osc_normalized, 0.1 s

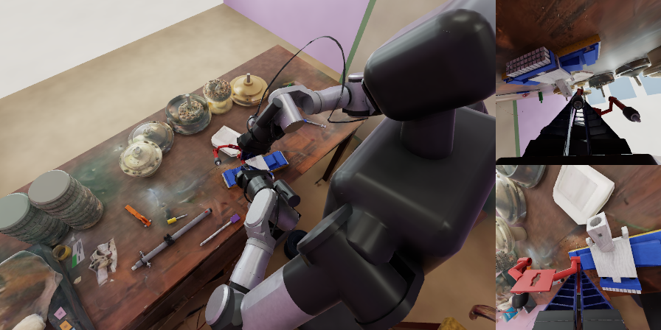R 427 12 111, 37 28 -89, -58 -67 -46, 8. L 384 40 126, 73 -35 -58, 56 79 23, 23. Camera 49 386 910, 37 -39 -85, -72 -69 0

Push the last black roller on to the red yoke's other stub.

[0.000, 0.000, 0.000, 0.000, 0.000, 0.000, 1.00, 0.000, 0.000, 0.000, 0.000, 0.000, 0.000, 1.00]
